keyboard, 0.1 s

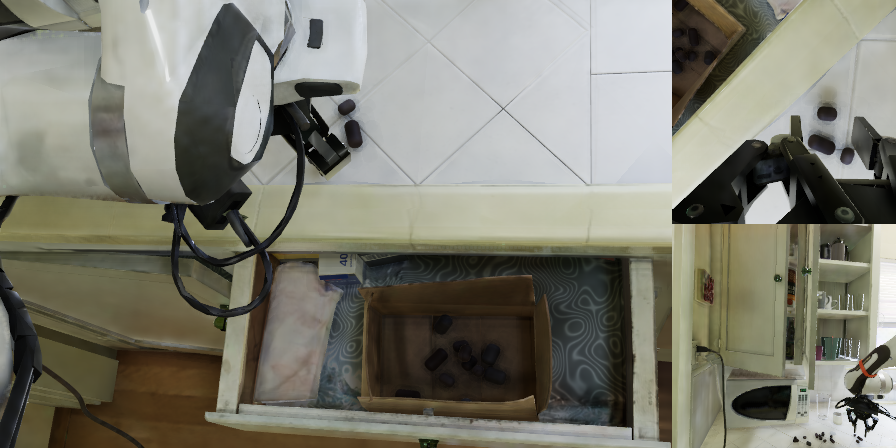R -195 644 297, -2 100 4, -63 -4 78, 42. Camera 711, -25 92 31, 97 26 0

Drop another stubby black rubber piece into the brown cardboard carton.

> d1 f7 s2 x1
